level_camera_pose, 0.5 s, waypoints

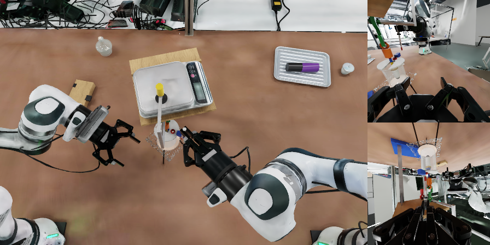R -1 688 286, -63 15 77, -78 -4 -63, 9. L -177 820 262, 81 34 -47, -50 0 -87, 88. Camera 1023, -1 91 42, 100 1 0
R500672321437515577422496437009 L456705315581534453450500413088

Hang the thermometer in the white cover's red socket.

R496673326437515577422496437000 L456705315581534453450500414088
